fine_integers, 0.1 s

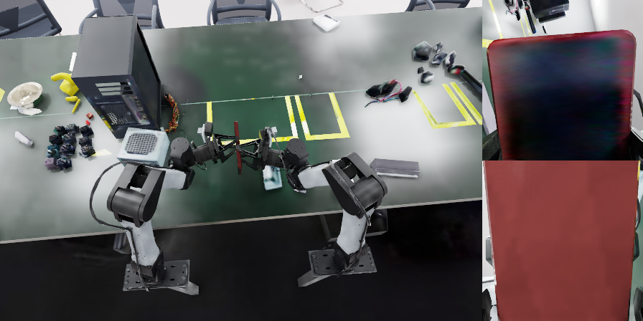R 341 4 191, 24 97 4, 21 -2 -98, 97. L 376 25 196, 26 -96 5, -23 -1 97, 81. Camera -127 23 946, 50 -2 -86, -7 -100 -2
34142,438,19104,-15452,295,-3591,9713,37608,2495,19603,15290,296,3847,8124

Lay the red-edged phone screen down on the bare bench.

34173,476,19055,-15451,317,-3610,9415,37632,2482,19626,15288,314,3828,3942
